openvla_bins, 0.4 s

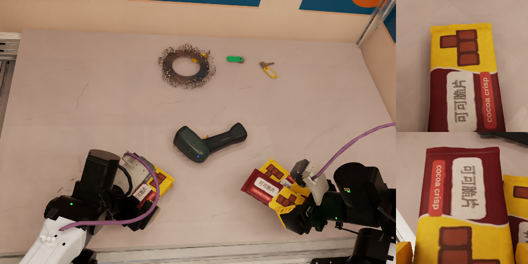R 193 146 877, -71 0 71, 55 -62 56, 66. L -138 133 901, 35 -1 94, 78 57 -28, 92. Camera 887, 14 -58 -80

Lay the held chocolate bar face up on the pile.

143 117 142 127 135 140 68 128 132 135 128 125 124 255
